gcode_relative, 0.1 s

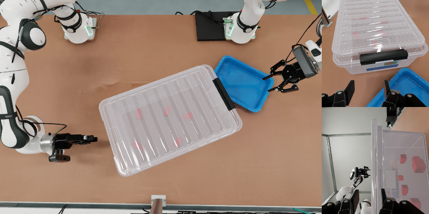R 713 -295 175, -9 99 6, -1 6 -100, 42. L 487 488 290, 15 -69 -71, -98 -22 1, 55. Camera 865 35 1058, -33 -2 -94, -1 100 -2

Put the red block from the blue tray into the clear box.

T1 G91 G1 X0.0 Y0.0 Z0.0 A0.0 B0.0 C0.0 S42.2
T2 G91 G1 X0.0 Y0.0 Z0.0 A0.0 B0.0 C0.0 S56.3
